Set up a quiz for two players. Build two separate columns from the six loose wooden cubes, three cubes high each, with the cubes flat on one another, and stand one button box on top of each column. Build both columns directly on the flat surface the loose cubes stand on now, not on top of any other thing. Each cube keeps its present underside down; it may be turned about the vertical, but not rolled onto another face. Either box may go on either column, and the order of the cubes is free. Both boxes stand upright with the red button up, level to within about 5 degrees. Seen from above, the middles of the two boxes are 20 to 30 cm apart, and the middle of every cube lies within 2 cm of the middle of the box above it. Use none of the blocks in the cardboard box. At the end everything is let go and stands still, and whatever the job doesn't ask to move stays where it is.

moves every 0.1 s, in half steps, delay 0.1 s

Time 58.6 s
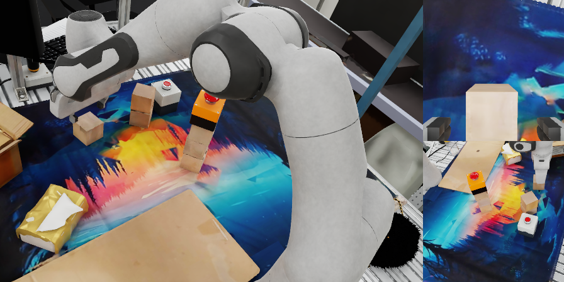C543 R458679439501600501561498579077e535568371

hold
hold
hold
R498498497
hold
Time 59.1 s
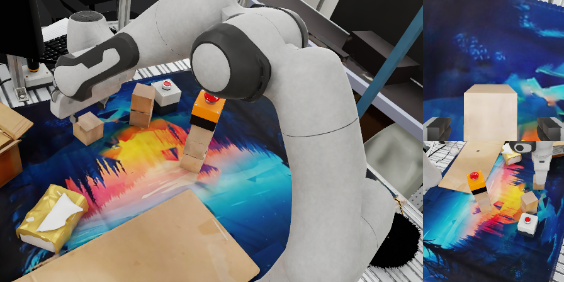C543 R458679439501600501561499579077e535569371

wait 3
R503524494498502501500
R506550490
R506564490
R503568494
R499556498
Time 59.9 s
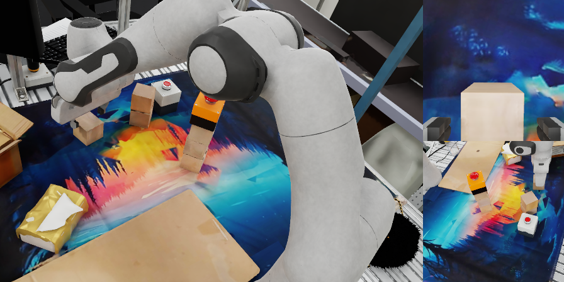C543 R458685438502600499561499579077e534570372

R497542499
R495522503501504506495
R493508504503504505495
R493500504503504505489
R493498504
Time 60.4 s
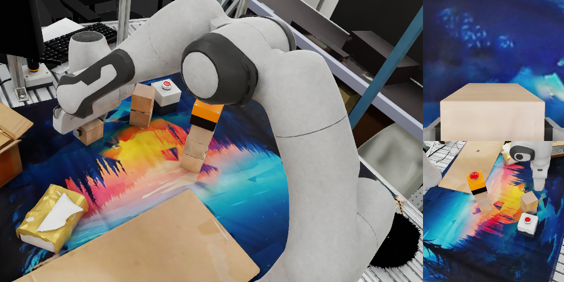C543 R459692437502600499561500579067e532574374

R494500501502502503489
R496502500
R496502500502502503489
R496502500502502503489
R496502500502502503494
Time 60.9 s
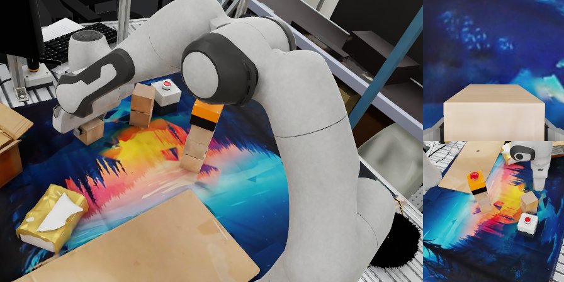C543 R459691438502600499561500579059e532574374

R496502500502502503494
R496502500502502503494
R499460503502512503504
R503418505502520503500
R520388514501536502500
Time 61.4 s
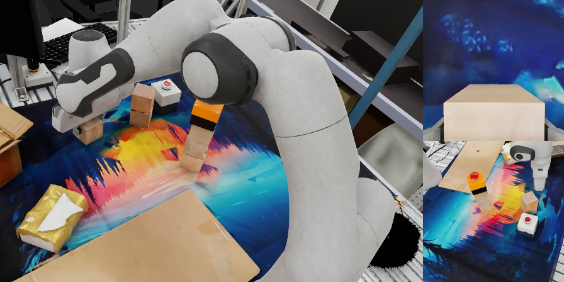C543 R458690438500600499564501577059e533572373

R538368522502548499500
R562368529498556497500
R579378531497558495500
R589392532497558495500
R591402531497560495500
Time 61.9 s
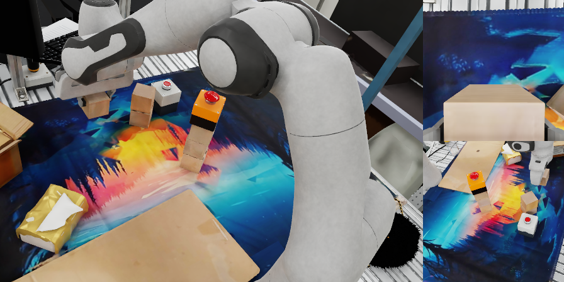C543 R464669447498600500584501554059e539564370

R591406531497560495500
R589408532498560497500
R590412534498560497500
R594416536496560498500
R596442535496558498500
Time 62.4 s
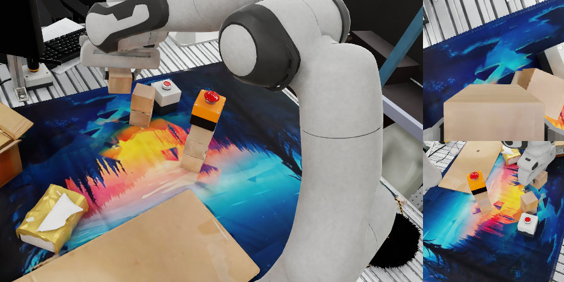C543 R477655456499600501597501524059e545558369

R591464536496554498500
R577484526496544498500
R554510511496532498500
R533526497496522498500
R519534489496514498500
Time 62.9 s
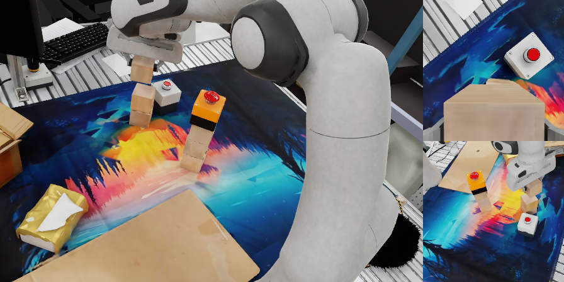C543 R490651465499600500600501497059e549556369

R511536491499512498500
R510532497499510498500
R509526500502508499500
R509520500502508499500
R509516500502508499500
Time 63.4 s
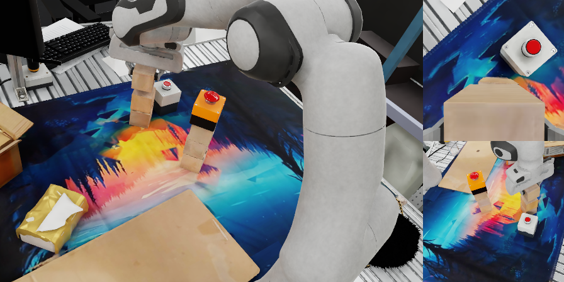C543 R491657464500600499600500494059e548557371

R511514499502508499500
R512514500502508499500
R511510499502508499500
R511504499502506499500
R510500497500506500500
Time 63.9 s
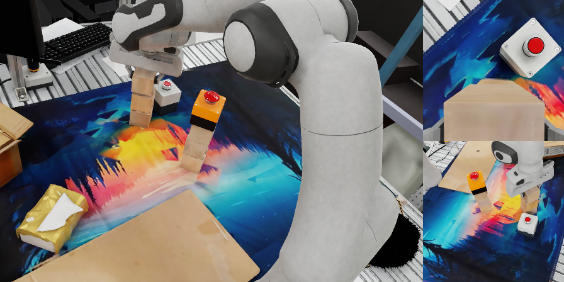C543 R491660464500600499600500492059e547559372

R510498497
R510496497
R510496497
R510496497
R508496498
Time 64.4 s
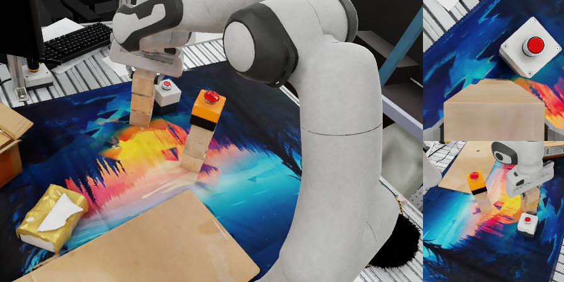C543 R491661464500600499600500492059e547559372

R507496496
R504496495
R502496495
R502494495
R502494495
R502494495
R502494495
R502494495
R502494495
R500494496
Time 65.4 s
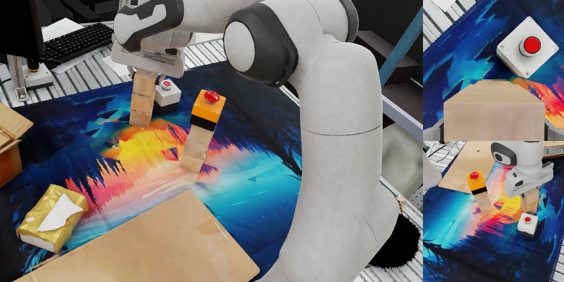C543 R492661464500600499599500490059e547559372

R500496496
R498498497
hold
hold
hold
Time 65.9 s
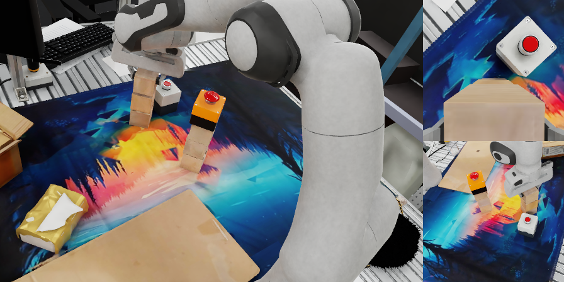C543 R492660464500600499599500490059e547558371

hold
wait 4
R501514502
R501528502
R501528502
R499522503
